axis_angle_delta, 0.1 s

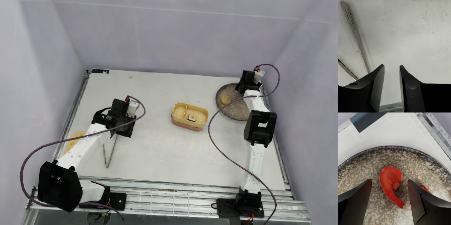R 642 -422 52, 67 -47 -58, -59 -81 -2, 57. L 291 224 121, 48 -13 -87, -26 -96 0, 25. Camera -123 32 950, 54 0 -84, 5 -100 3

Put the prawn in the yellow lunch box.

right position: -0.3 0.3 -2.3; rotation: 0.04 1.00 -0.01 1.1; gripper: 5.8
left position: 0.0 0.0 0.0; gripper: 2.6
